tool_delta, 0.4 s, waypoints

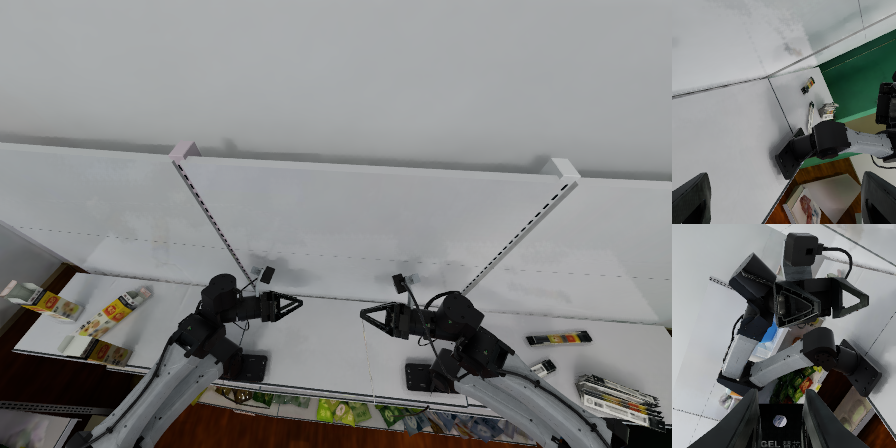R 68 576 197, -98 6 18, 14 90 42, 24. L -113 656 257, 94 26 24, 34 -84 -43, 75. Camera 882, 0 78 62, 100 0 0

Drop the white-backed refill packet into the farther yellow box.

R497505541502505503497 L474538528478478495501
